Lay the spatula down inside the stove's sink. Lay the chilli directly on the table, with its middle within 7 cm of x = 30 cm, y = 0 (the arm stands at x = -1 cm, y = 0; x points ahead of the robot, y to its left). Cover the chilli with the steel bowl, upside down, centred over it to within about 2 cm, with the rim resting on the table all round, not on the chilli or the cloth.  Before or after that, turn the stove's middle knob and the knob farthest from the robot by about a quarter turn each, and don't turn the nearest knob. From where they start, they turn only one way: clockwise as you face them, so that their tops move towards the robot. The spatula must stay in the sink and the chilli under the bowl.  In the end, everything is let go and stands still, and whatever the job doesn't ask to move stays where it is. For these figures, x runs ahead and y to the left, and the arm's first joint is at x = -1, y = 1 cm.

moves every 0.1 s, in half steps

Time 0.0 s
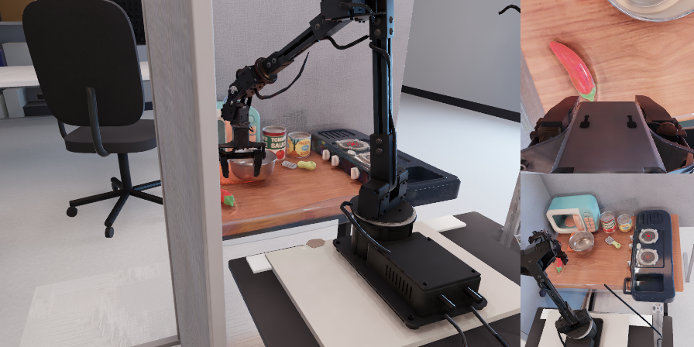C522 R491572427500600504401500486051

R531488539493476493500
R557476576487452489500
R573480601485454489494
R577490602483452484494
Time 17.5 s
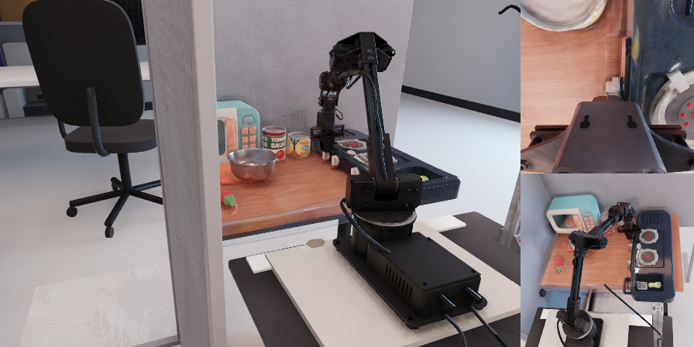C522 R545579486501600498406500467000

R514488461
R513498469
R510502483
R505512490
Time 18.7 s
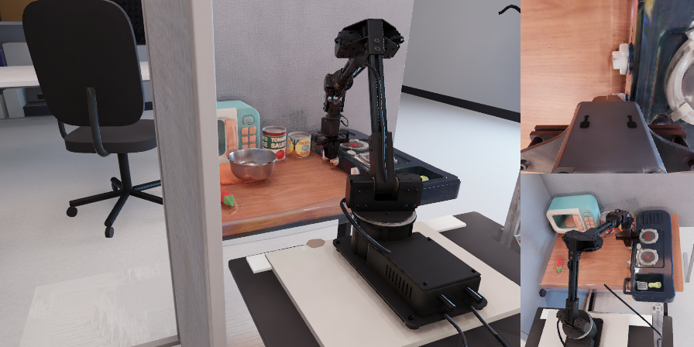C522 R547582477500600499406499466000

R518500478
R513478487
R513460495
R510472497
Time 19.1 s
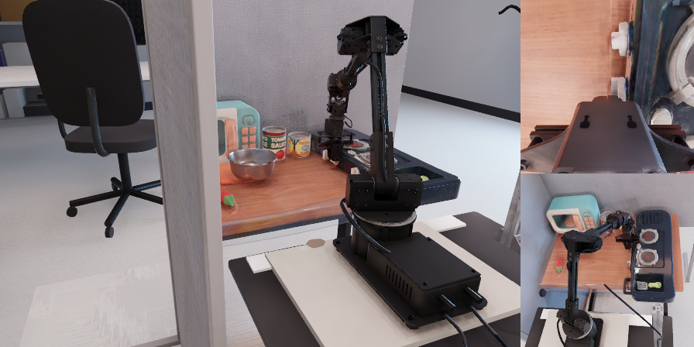C522 R548581474499600497406498467000

R506482501
R504490498
R502492498
R502490500
R502490498
R502490498
R504492498
R502492500
R502492500
R504490500
R504492498
R502492498
R502492500
R502492498
R504492498
R502490500
R502492500
R502492500
R502492498
R504492498
R502492498
R502492498
R502492498
R502492500
R468462477502492498514
R432432453502486498514
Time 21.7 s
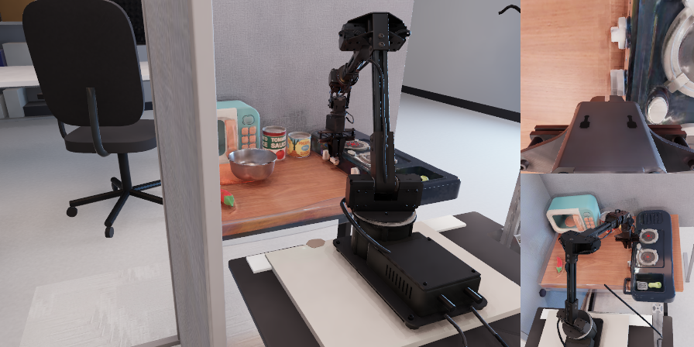C522 R547576472499600497406499467008

R411434439502484498519
R386456435502478498510
R382482427500478498510
R382490425502482498506
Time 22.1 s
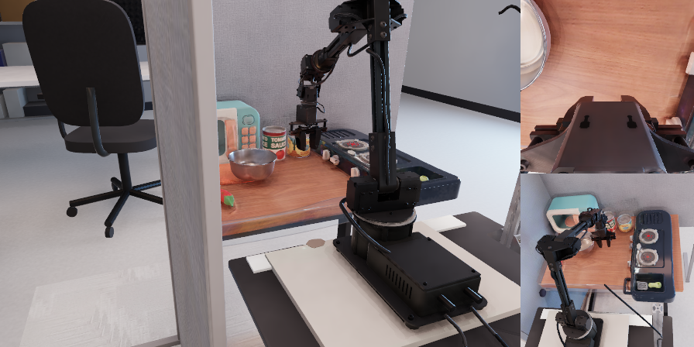C522 R526569459500600497410499457025

R381492425504482500508
R382492425502480500506
R384492425502480500508
R384494425504480500506
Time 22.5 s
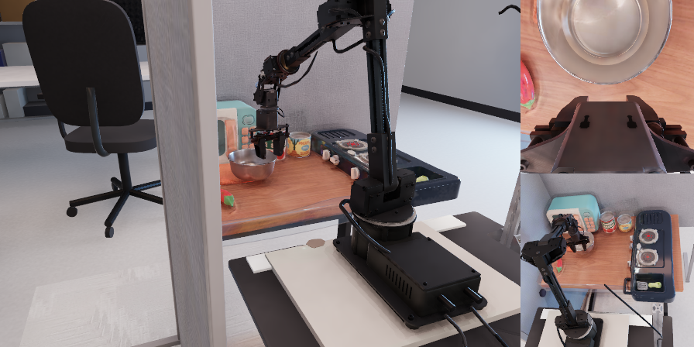C522 R503569446501600497415499448035

R394502430502480500507
R407512437502484500500
R426524451502488500500
R440534458502490498500
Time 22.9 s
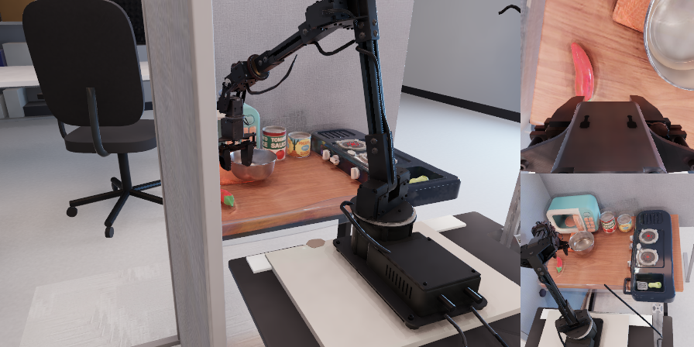C522 R488570435500600498419499441041

R458550472500494498500
R470558481500494498500
R487536489
R497514492
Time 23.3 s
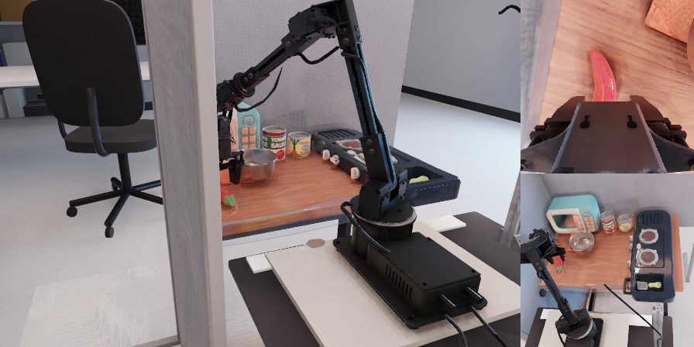C522 R482580432501600498421500439041

R496500498
R496498500
hold
hold
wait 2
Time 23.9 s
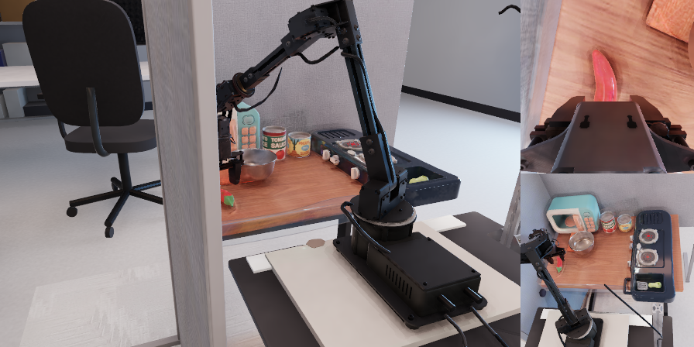C522 R482580432501600498421500439041

hold
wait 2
R500522500
R500544498
R502550496
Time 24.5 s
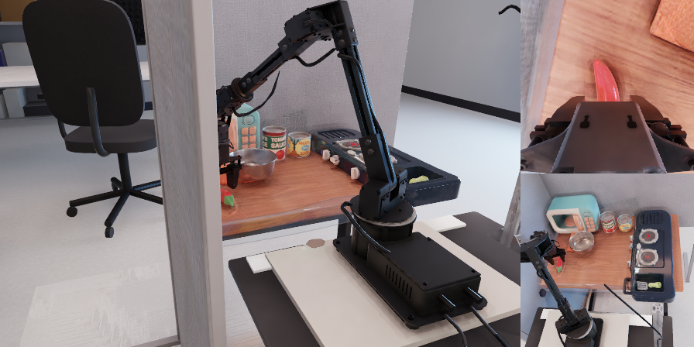C522 R481584433499600500421499439041

R505542494
R504522498498500498460
R504510496498500500460
R504504498500500500474
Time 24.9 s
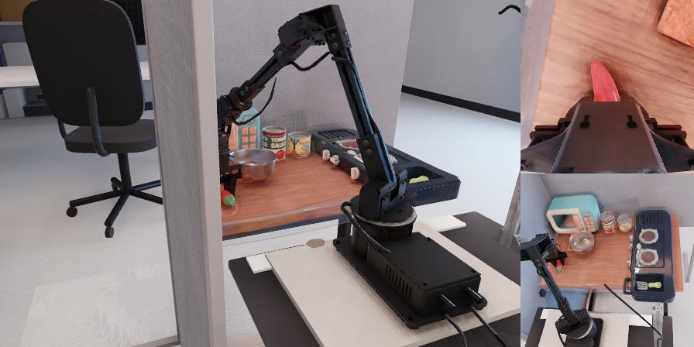C522 R481588432500600500421500439022

R502504498500500500478
R504504498500500500479
R504502498498500500479
R502452498
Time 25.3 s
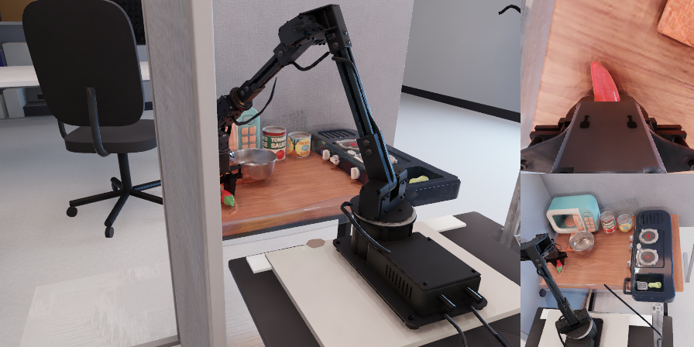C522 R482587432501600499421500439022

R504404498
R500426502
R493464507506500505490
R500492500
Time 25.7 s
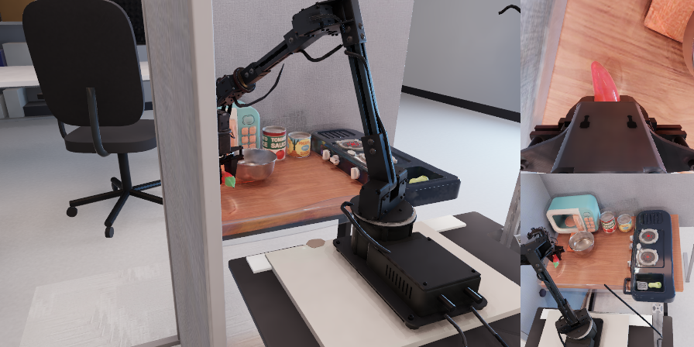C522 R482577432500600499421500439022

hold
hold
hold
hold
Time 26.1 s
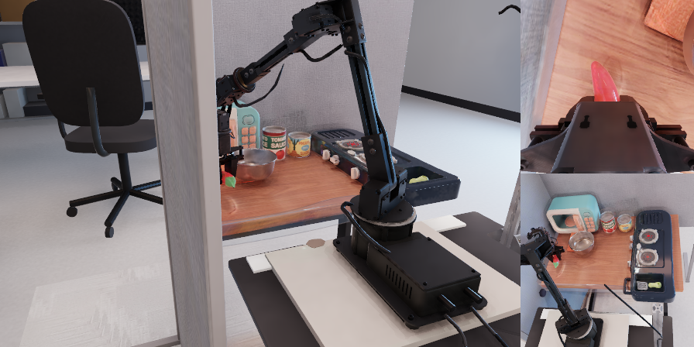C522 R482577432501600499421500439022

hold
hold
R525462512500488500490
R550426525500476500490
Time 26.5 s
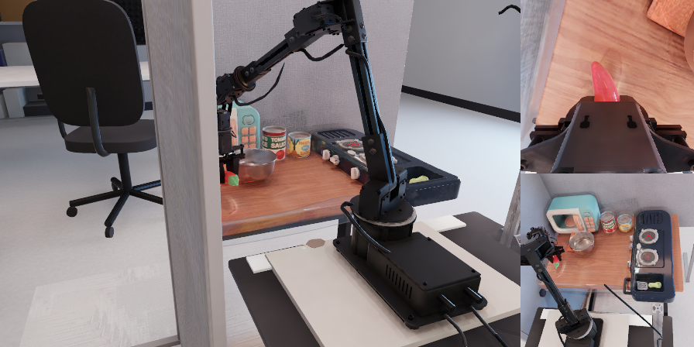C522 R484574431504600497427501432022

R578434545502472504490
R603460560504474504490
R619484563502480502490
R625496560500478500490
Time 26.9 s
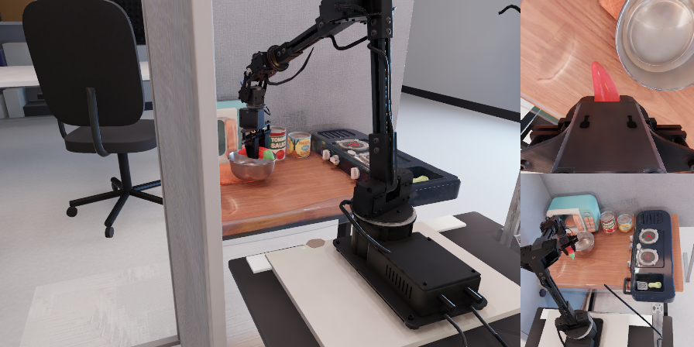C522 R502566442501600499446500416022

R619502557500480502490
R614508553500482502490
R591526541500488502490
R571540533502492502490
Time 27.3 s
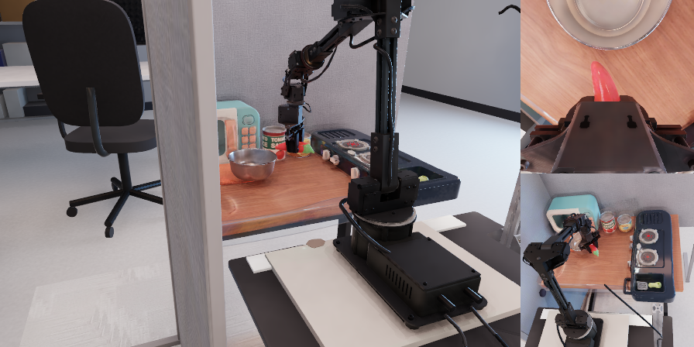C522 R521567452500600501459501409022

R545558516
R527574509496500500490
R514578499
R510578497
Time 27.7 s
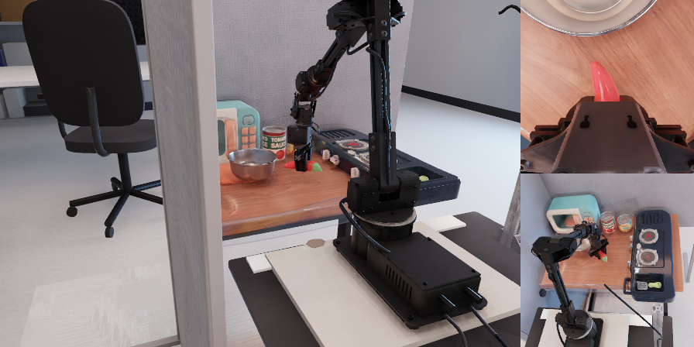C522 R526581455500600501461501408022

R506562497
R506546497
R506526497500502500517
R504512498500502500517
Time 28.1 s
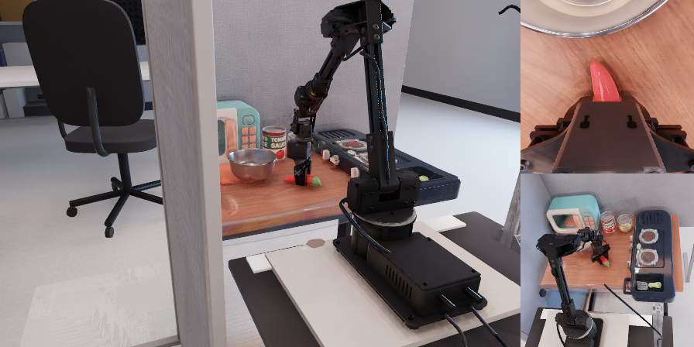C522 R526588454501600501461501408030

R504506498498502502513
R504506496
R504504498
R504504500
R504504500
R504504498
R504504500
R504504498
R504504498
R504504498
R504504498
R504504500
R504504500
R504504498
R504502498
R504504498
R504504500
R504504498
R504502500
R504504498
R502504500
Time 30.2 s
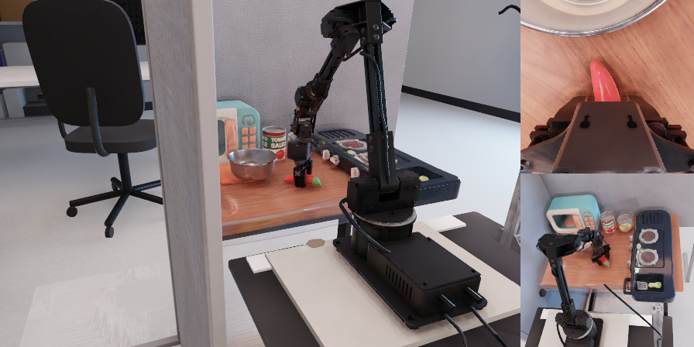C522 R526588454501600501461501408037

R504504498
R502502498
R502504498
R502504498
R502502498
hold
R502504498
R502504498
hold
R502458500500506502500
R500412502498512502500
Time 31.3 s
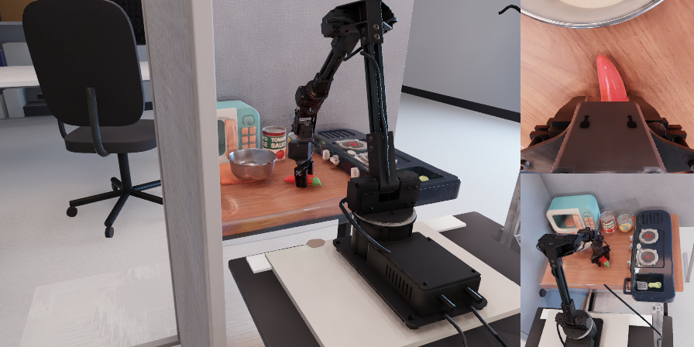C522 R527585452501600495460496408037

R489398511497536506500
R479396526501558512500
R467440529497568514500
R459476534495572512500
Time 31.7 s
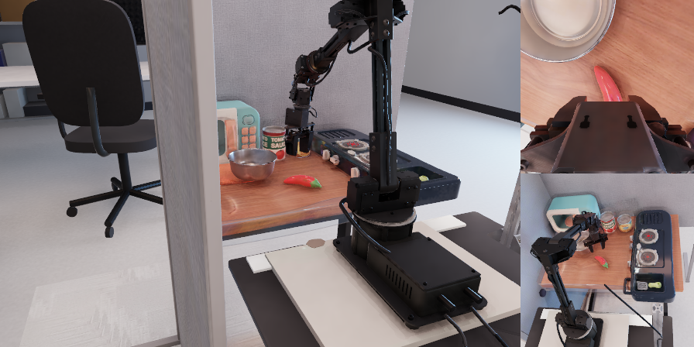C522 R522569456492600495425491435037

R457496532491572513500
R455504530489572513500
R457512530489558511496
R455518530493544509500
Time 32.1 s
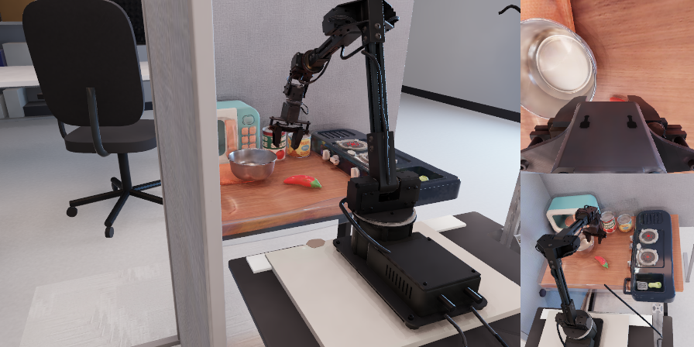C522 R515569462482598495404481480035

R470514515496524504500
R487508505
R496500504
hold
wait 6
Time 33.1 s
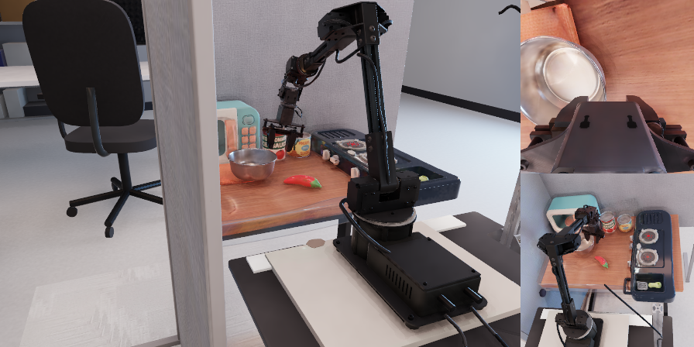C522 R512571464481598495403480486034

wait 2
R494526499502500502495
R488550497500500502495
R491552493
R493546489
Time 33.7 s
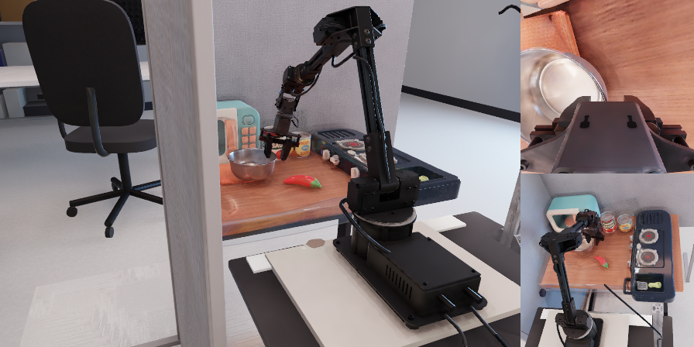C522 R510578465479598497403479488030

R497526492498498498471
R499510492498496498471
R503502494498498500485
R505504494498498498493
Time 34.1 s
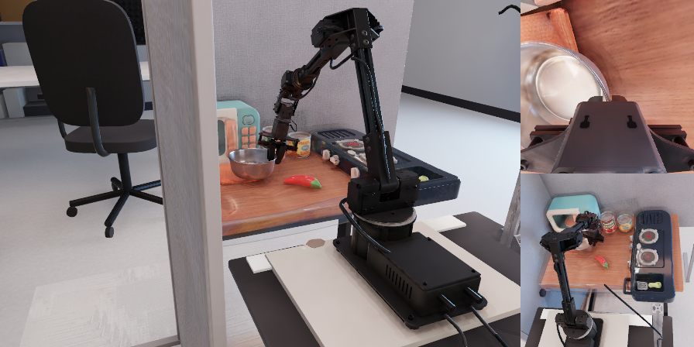C522 R509579465479598497403479487007

R503502494498498498493
R505502494498498500493
R509476489500498496493
R513448485503498492493
R514440483510492483493
R507432491520490476493
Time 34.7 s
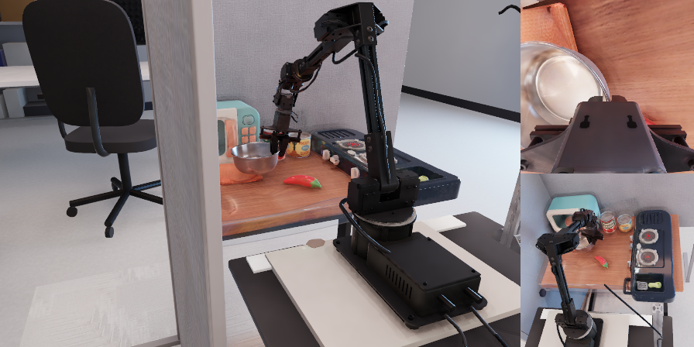C522 R511573463488599501402488484007

R503436488525488470493
R499442488527486466493
R499442486527484466493
R499442488527484466493
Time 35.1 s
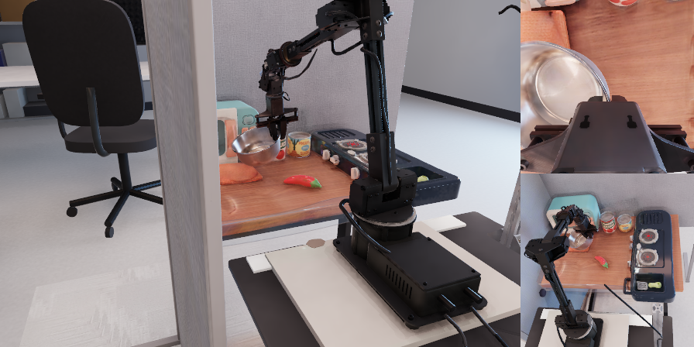C522 R512562462512597520404516476007

R501464490514490479493
R499484492505496494493
R505494494
R506494497
R506492497
R504492496
R506494497
R504492496
R506494497
R506492499
R506492499
R504492496
R506494497
R506494497
R506492499
R506492499
R504494496
R506492499
R506492497
R506492497
R506494499
R504492498
R506492497
R506492497
R506494499
R514486495516494481493
